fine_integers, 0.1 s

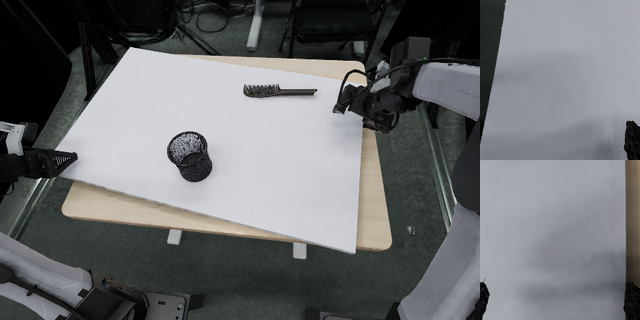R 497 -221 26, 38 24 -89, -21 -92 -34, 92. L 321 534 16, 67 -32 -67, -18 -94 28, 94. Camera 57 0 563, 47 10 -88, 11 -99 -5
49729,-22128,2633,-27647,3893,-5096,9220,32107,53450,1646,25995,-919,10644,9400

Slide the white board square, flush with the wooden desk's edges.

48962,-20839,1820,-26964,2906,-3987,9164,29776,48902,878,24687,308,9883,9400
